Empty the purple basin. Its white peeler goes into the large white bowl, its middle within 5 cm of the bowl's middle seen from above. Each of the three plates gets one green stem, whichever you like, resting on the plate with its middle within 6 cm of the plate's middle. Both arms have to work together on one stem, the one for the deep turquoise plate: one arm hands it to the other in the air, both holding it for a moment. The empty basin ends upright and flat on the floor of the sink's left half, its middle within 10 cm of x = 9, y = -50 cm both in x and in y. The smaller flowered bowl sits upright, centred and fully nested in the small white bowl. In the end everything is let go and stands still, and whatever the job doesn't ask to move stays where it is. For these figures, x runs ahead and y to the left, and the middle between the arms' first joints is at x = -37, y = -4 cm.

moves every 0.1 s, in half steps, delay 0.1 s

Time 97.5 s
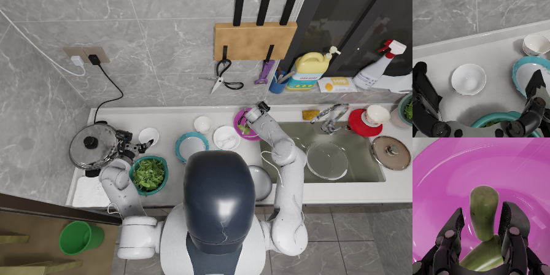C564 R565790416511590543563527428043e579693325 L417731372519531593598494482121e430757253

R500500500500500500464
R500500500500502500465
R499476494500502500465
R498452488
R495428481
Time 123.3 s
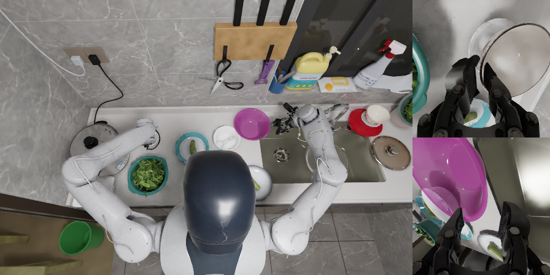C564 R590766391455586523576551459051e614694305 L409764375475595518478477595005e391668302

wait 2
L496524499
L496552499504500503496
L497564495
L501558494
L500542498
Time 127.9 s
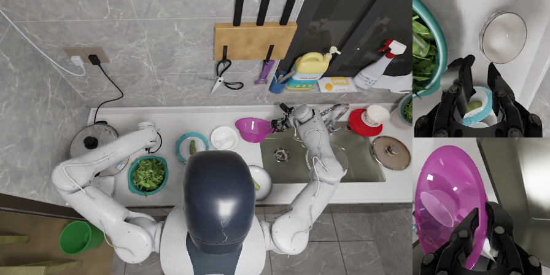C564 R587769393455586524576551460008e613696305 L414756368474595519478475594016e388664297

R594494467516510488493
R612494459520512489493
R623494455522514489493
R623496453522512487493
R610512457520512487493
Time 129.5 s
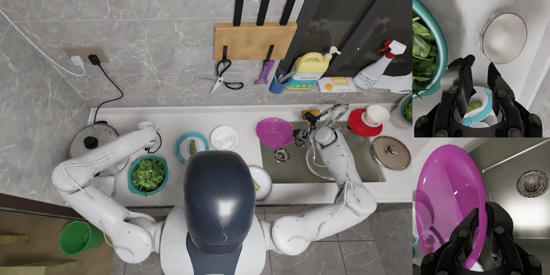C564 R615769382472580554580550468008e631694277 L413755368474595519479475595016e388664297

R517510422521524483493
R545526432514518488493
R562538453509508495493
R576554480505506497493
R577570490
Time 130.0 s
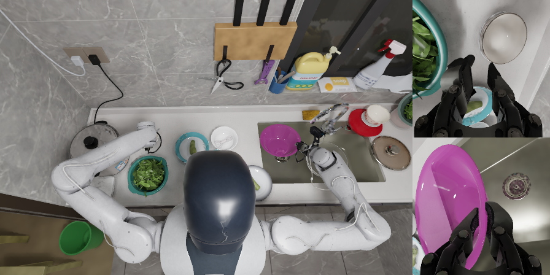C564 R624774370487573567581547465008e634695259 L413755368474595519479475595016e388664297

R553590500
R532604505
R513614506
R508614511
R503610519
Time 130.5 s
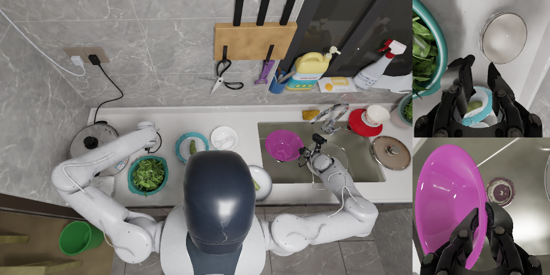C564 R634797371488572568580547464008e632699271 L413755368474595519479475595016e388664297

R500604524e460568571
R498588522e461570555
R495576517
R496560510
R495546503
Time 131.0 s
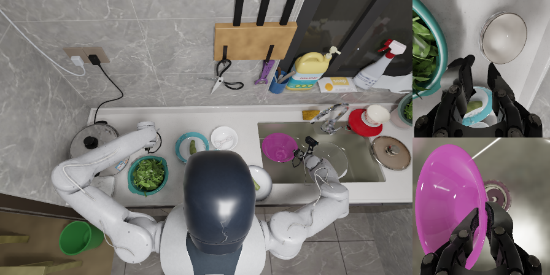C564 R635818377488573567581547463008e623713287 L413755368474595519479475595016e388664297

R498538500
R498534498
R498520500
R498508500
hold
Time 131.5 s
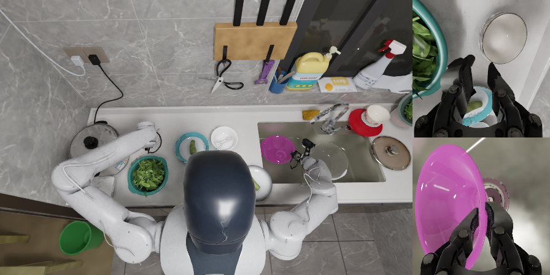C564 R635825377488574567581546463008e618720290 L413755368474595519479475595016e388664297

hold
hold
R498502500500500500540
R498502500500500500540
R500502500500500500535
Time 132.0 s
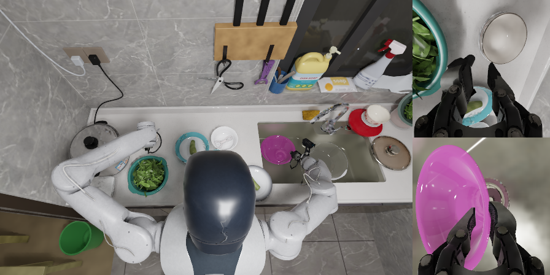C564 R634825377488574567581546463027e618720290 L413755368474595519479475595016e388664297

R500502500500500500515
R502480488500500500505
R503458478
R508438475
R506430477
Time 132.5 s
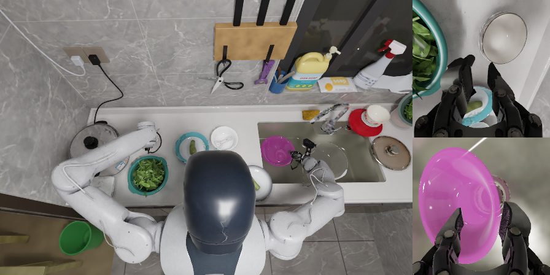C564 R634821375488574566581546463052e623714286 L413755368474595519479475595016e388664297

R495412481
R491396482
R488394486
R490400488
R493426491
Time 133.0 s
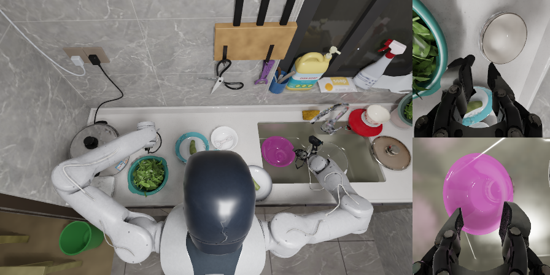C564 R632799369488574566581546463052e632700271 L413755368474595519479475595016e388664297

R495448493
R499476496
R500490498
hold
hold
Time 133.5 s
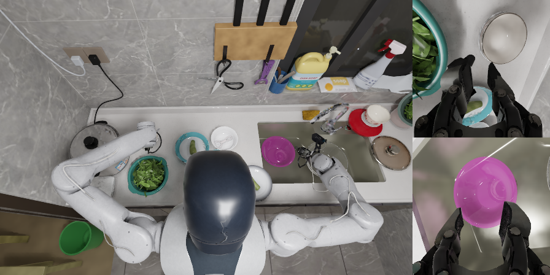C564 R631790369488573567580547463052e634697265 L413755368474595519479475595016e388664297

hold
hold
hold
hold
hold
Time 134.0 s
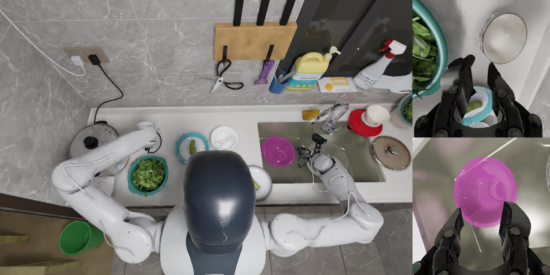C564 R631790368488573567581546463052e634697264 L413755368474595519479475595016e388664297

hold
hold
hold
hold
hold
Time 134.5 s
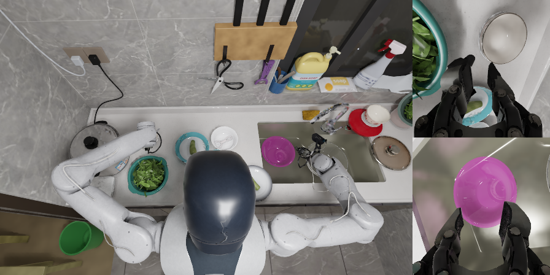C564 R631790368488573567581546463052e634697264 L413755368474595519479475595016e388664297

hold
hold
hold
hold
hold
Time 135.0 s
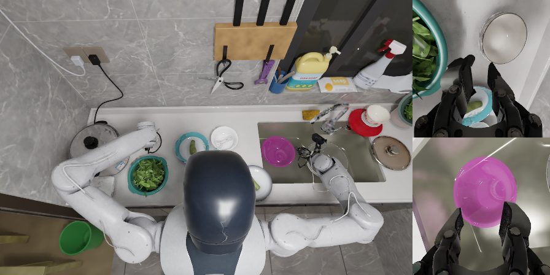C564 R631790368488573567581546463052e634697264 L413755368474595519479475595016e388664297

done
